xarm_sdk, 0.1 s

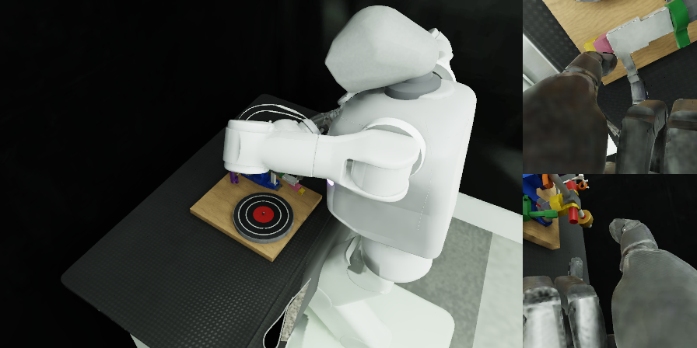R 374 -186 169, 48 86 -13, -32 31 90, 48, tips -48 -68 200, -44 -124 198, -21 -77 97, -3 -80 91, 17 -87 79. L 275 -43 131, 20 23 -95, 17 -97 -20, 27, tips -44 83 195, -42 115 194, -20 80 101, 0 82 92, 19 85 84. Camera -75 837 1086, 35 -61 -71, -86 -51 1
right.set_servo_cartesian([374.4, -186.3, 169.3, 98.2, 25.2, 154.2])
right.set_gripper_position(422)
right.move_thumb(-47.7, -67.7, 199.6)
right.move_index(-43.6, -124.0, 198.3)
right.move_middle(-21.4, -76.6, 97.0)
right.move_ring(-3.0, -80.1, 91.2)
right.move_little(17.1, -86.7, 79.3)
left.set_servo_cartesian([275.3, -43.3, 131.0, -168.2, -13.3, 7.1])
left.set_gripper_position(229)
left.move_thumb(-43.7, 82.7, 194.6)
left.move_index(-41.7, 115.2, 194.1)
left.move_middle(-20.3, 79.7, 100.5)
left.move_ring(0.0, 81.8, 91.5)
left.move_little(18.9, 85.5, 83.9)

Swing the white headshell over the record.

right.set_servo_cartesian([374.5, -186.4, 169.2, 98.2, 25.2, 154.2])
right.set_gripper_position(441)
right.move_thumb(-47.4, -68.3, 199.5)
right.move_middle(-21.4, -76.7, 97.0)
right.move_ring(-2.9, -80.1, 91.3)
left.set_servo_cartesian([275.2, -27.1, 131.1, -168.2, -13.4, 7.1])
left.set_gripper_position(254)
left.move_thumb(-43.6, 82.8, 194.5)
left.move_index(-41.6, 115.0, 194.0)
left.move_ring(0.0, 81.8, 91.6)
